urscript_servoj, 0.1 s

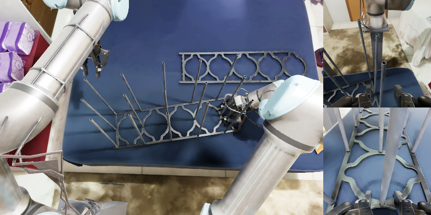R joints 66 -39 105 -127 -58 44, 537 -238 22, -17 65 -74, 97 25 0, 43. L joints 78 -57 68 -59 -97 -6, 523 294 379, -66 2 -75, 6 100 -2, 42. Camera 157 -40 1104, 34 9 -94, 11 -99 -5
servoj([1.1584, -0.6847, 1.8361, -2.2151, -1.0138, 0.7605]) # right
rq_move(130) # right
servoj([1.3584, -1.0023, 1.1865, -1.0361, -1.6947, -0.0998]) # left
rq_move(132) # left

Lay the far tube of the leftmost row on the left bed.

rq_move(134) # right
servoj([1.3575, -1.0155, 1.2116, -1.0471, -1.6956, -0.1017]) # left
rq_move(133) # left
